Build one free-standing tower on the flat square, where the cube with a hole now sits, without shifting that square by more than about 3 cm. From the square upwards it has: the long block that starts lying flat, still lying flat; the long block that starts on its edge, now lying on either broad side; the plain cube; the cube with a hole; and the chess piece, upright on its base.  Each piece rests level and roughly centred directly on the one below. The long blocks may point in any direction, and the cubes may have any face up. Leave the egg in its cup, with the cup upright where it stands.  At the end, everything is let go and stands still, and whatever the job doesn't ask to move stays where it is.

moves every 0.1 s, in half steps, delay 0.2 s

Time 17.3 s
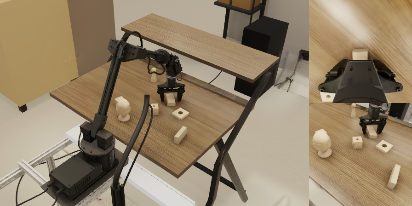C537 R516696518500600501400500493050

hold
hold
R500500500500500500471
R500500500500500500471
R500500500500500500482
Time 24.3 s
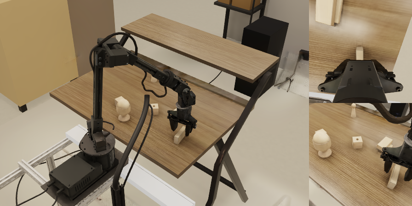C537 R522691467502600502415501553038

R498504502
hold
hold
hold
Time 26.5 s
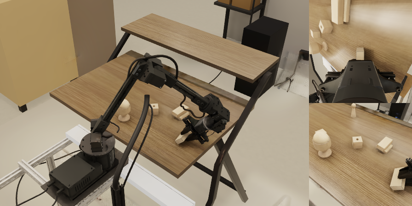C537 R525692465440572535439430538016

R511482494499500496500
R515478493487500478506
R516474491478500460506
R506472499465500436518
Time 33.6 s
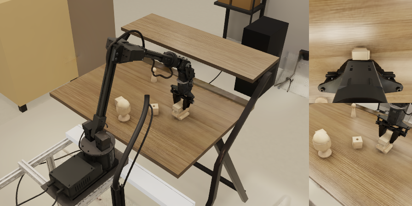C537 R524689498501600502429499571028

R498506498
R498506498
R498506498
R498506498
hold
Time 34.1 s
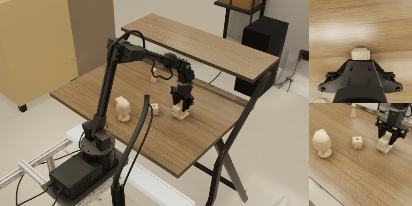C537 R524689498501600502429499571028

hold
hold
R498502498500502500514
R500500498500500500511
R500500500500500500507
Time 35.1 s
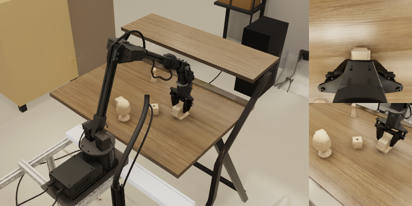C537 R524690498501600502430499571038

R496432503500500500508
R495418507
R460438516504504497500
R427460523504506497500
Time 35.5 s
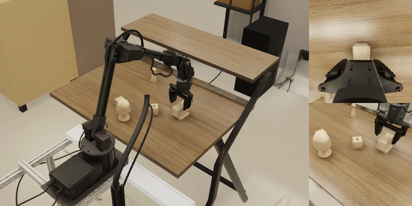C537 R522682498498600499430499571050

R392480534502504498500
R371498536500504498500
R363504538500502498500
R365502539504500497500
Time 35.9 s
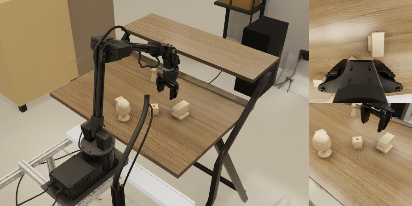C537 R504679503498600499436499577050

R374504535504500499500
R384506531502500500500
R409514524502500500500
R431522520502500500500
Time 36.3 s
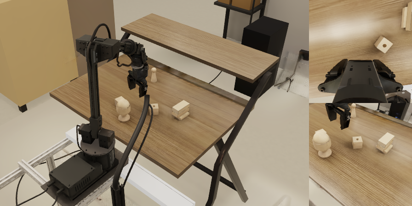C537 R481681510499600499440500580050

R461526510
R482524504
R493518497
R498506498
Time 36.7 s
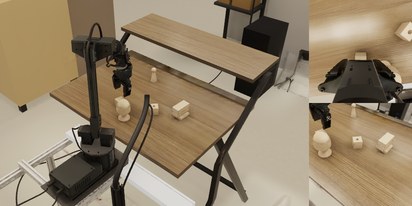C537 R471684513499600501440499580050

hold
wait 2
R502516500502502498500
R502530498
R499542496
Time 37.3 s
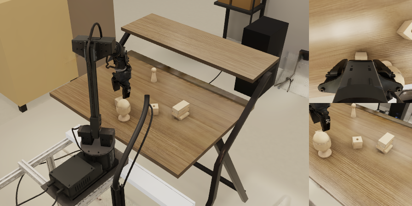C537 R471685513500600502440498580050

R499546496
R502536498
R499526496
R500512500
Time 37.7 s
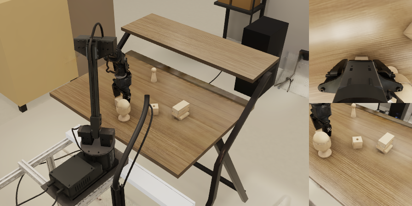C537 R471693513500600502440498580050

R500504498
hold
hold
R502500500500500500472
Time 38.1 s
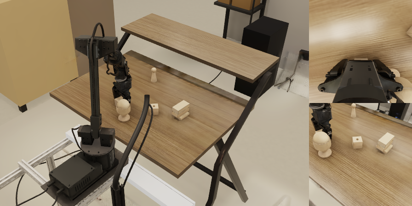C537 R471695513500600501440499580050

R502500500500500500472
R500500500500500500483
R500500500500500500494
R500500500500500500494
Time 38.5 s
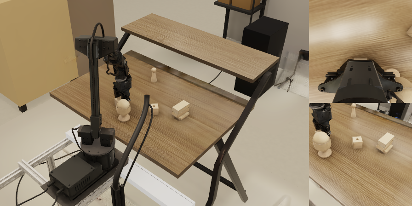C537 R471695513500600502440499580029

R500500500500500500494
R500474500500500500504
R500448500
R512432498
R526422497504498499500
R570434492506496499500
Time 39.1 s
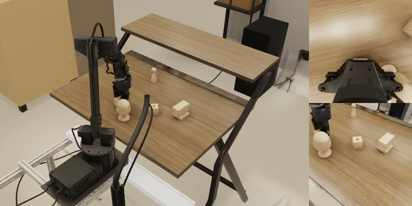C537 R471690510499600498440501580029

R606446481506496499500
R633458470502500500500
R642460468502498500500
R644464465502498498500
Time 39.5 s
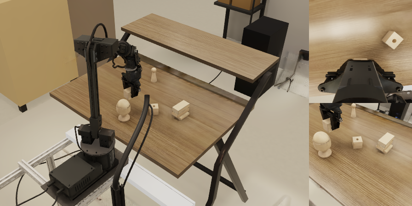C537 R486681508499600499435500576029

R642468464502498498500
R624486465498496500500
R610498468498498500500
R584520473498498502500
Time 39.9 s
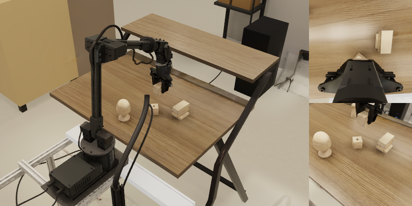C537 R512674503501600503431499572029

R565534479498498502500
R536536487
R517530495
R508514498
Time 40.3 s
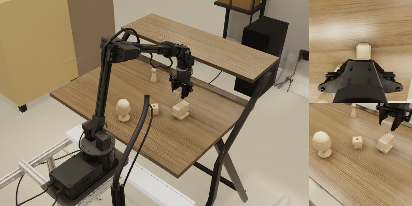C537 R524679499499600500430499571029

R504504499
R504500499
R504500499
R504500497
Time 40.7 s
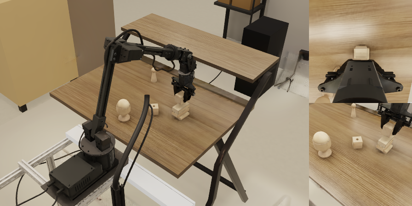C537 R525680500499600501430499571029

R504498497
hold
hold
hold
hold
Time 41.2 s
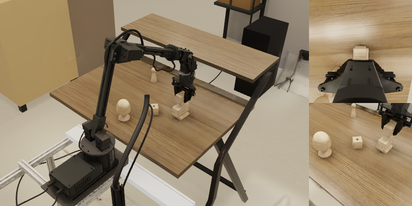C537 R525680499499600501429499571029

R498510500500498500500
R494518501
R492522502
R488522502
R490518502
R494512501
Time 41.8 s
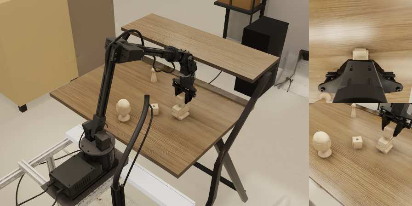C537 R526683500501600502429499571029

R496506501
R496504501
R496502503
R496502503
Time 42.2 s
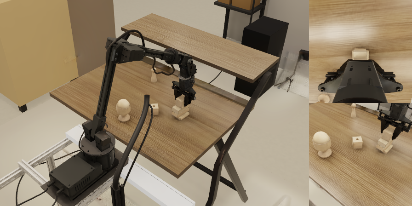C537 R525684499501600502429499571029

hold
R498500500500500500514
R498500500500500500512
R498502500500500500508
hold
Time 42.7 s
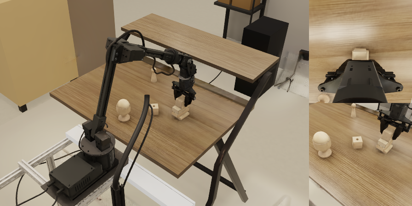C537 R525685499501600502429499571039

hold
hold
R500472500500500500511
R502442500500500500511
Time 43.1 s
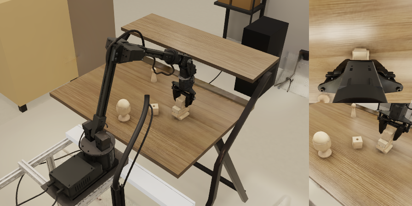C537 R525685500501600502429499570039

R498420500500494498507
R497406505503490495500
R462426505504474497500
R430450506504458497500
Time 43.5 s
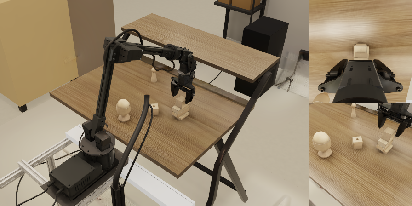C537 R524675499498600500428499569050

R412474509502444498500
R410494508500436498500
R424522505502434498500
R438542506502436498500
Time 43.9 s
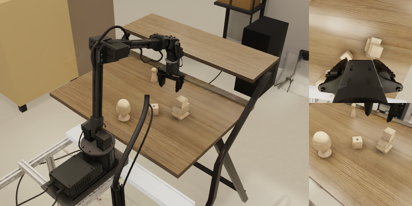C537 R509670500498600500408498540050

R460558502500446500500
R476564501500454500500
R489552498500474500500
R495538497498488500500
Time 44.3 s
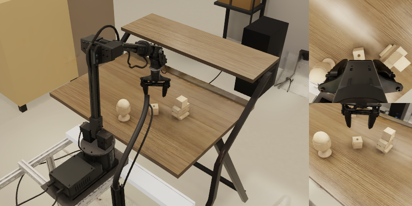C537 R501680501501600503400501501050

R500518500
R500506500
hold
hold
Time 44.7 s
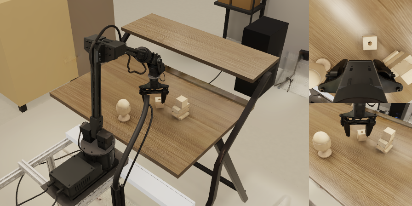C537 R501685501500600502400500497050

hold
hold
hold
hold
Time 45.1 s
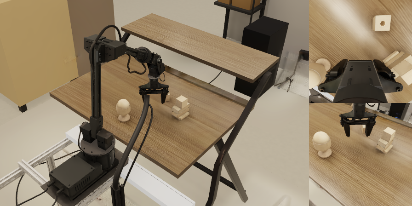C537 R501685501500600502400500496050

R507486513
R511472524
R527482556500502500500
R543496583
R540512580
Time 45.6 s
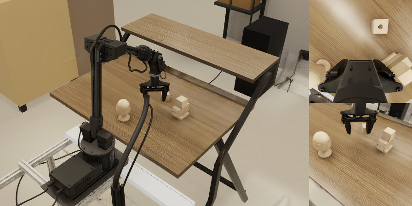C537 R503682506501600503400501495050

R532518567496504503500
R521516545496506503500
R511516526
R504510509
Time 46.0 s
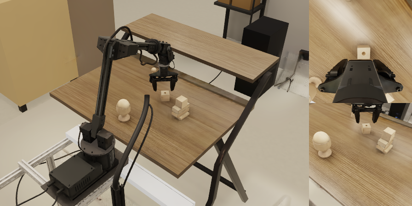C537 R510684520500600503400501495050

hold
hold
hold
hold
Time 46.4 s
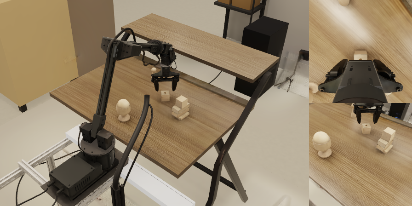C537 R511686521500600502400500495050

hold
hold
hold
R500514500
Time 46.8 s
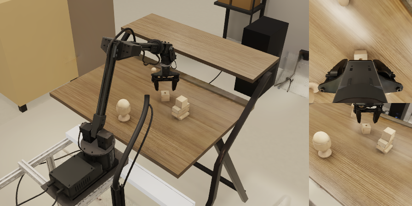C537 R511685521500600501400500496050

R500534498
R499546496
R500550498
R499540496
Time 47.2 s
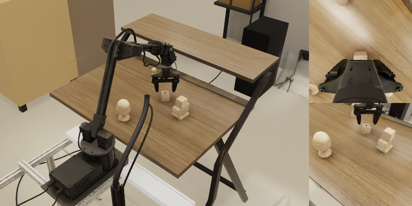C537 R511689522500600502400500496050

R500528498
R500512500
R500506498
hold
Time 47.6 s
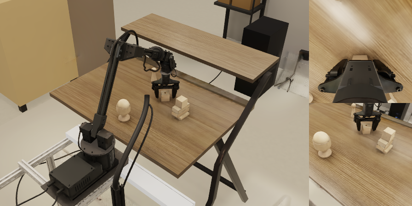C537 R511694521500600501400500497050

hold
hold
hold
hold
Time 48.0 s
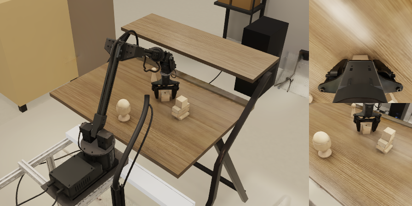C537 R511695521500600501400500497050

hold
hold
R500500500500500498473
R500498502500500500473
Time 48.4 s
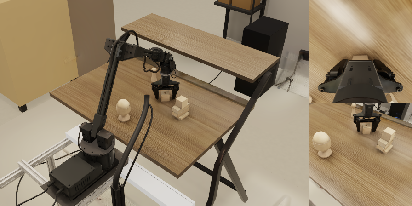C537 R511695521500600501400500497050

R498498502500500500483
R500500500500500500493
R500500500500500500493
R502498500500500500493
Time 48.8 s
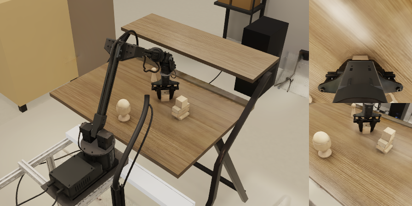C537 R511695521500600501400500497030

R500472500
R500448500
R503422493500506500490
R507396493502510498490
R517394482504526497490
R525404471505542495490
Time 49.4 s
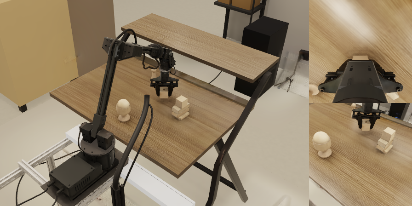C537 R509685519497600498400497499030

R533428453504554497490
R541442441504562497490
R548464425502566498490
R553476416502566498490
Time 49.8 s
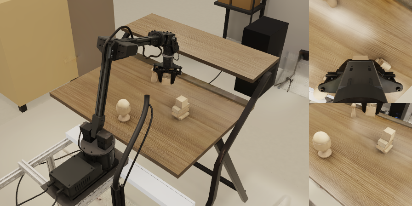C537 R514671514499600501406499533030

R548502421500556498490
R540518437500546498490
R525522460500528498490
R514520479500514498490
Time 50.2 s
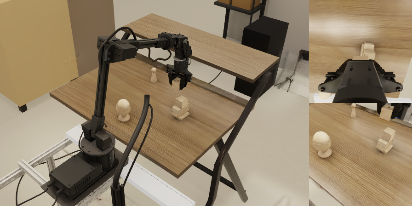C537 R522671500499600500425499567030

R508510490500506498490
R505502495
R505498495
R505498495
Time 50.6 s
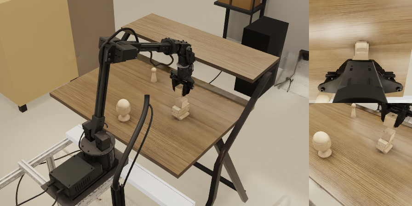C537 R523673499499600501429499570030

R505500495
R505500495
R504498497
hold
hold
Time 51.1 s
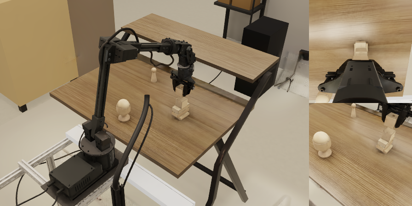C537 R524673498500600501430499571030

hold
R500510500
R498518500
R496522499500500502490
R496520501
R498516500
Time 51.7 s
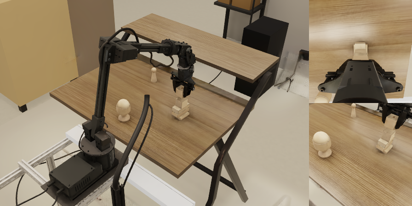C537 R524675498501600501430500571030

R498514500
R496510501
R498506500
R498506500
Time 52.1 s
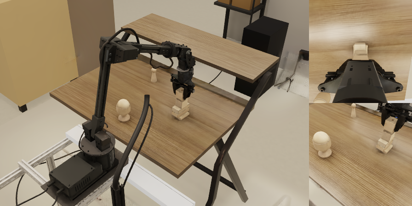C537 R524676498501600502430500571030

R498506500
R496504501
R498504500
hold
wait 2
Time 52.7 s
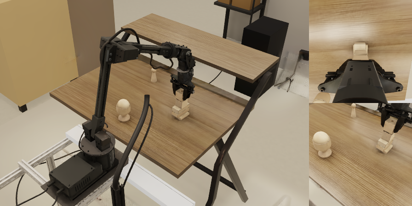C537 R524677498501600501430500571030

hold
R500500500502500500514
R500500500502500500511
R500500500500500500508
hold
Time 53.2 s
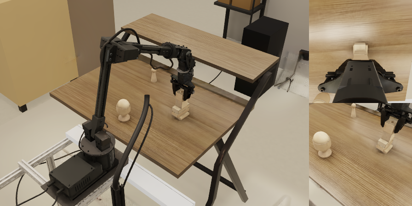C537 R524677498501600501430500571040

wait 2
R500474500500500500510
R500448500500500500510
R500426498500500500506
R502408502504498497500
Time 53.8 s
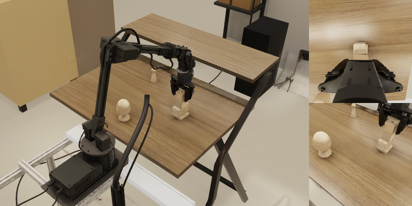C537 R523676497498600499430499571049

R494424522507492495500
R485448540507488493500
R466484576507482495493
R450506606509476494493
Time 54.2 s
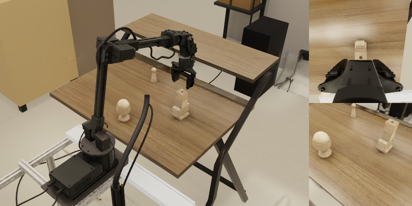C537 R524663500501600502429499570050

R439520624511472494495
R436534631509472496500
R437536633509472496500
R435534633509472496500
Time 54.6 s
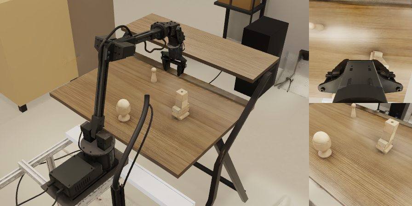C537 R515664520505599509418499557043

R437534623509474496500
R441536614507476496500
R452540589505480497500
R462544567504486497500
